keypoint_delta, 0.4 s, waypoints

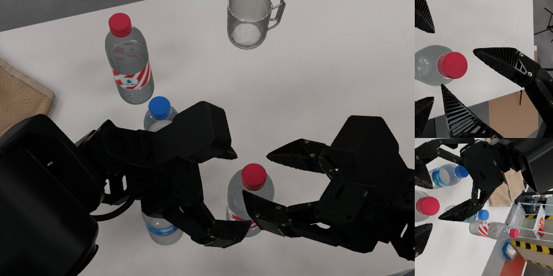R 63 617 227, -65 62 44, 56 0 83, 53. L 52 682 230, 69 71 13, 18 0 -98, 88. Camera 824, 0 91 41, 100 0 0

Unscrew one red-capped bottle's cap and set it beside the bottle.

R495506502503497509495496496 L508509502499499506503500491
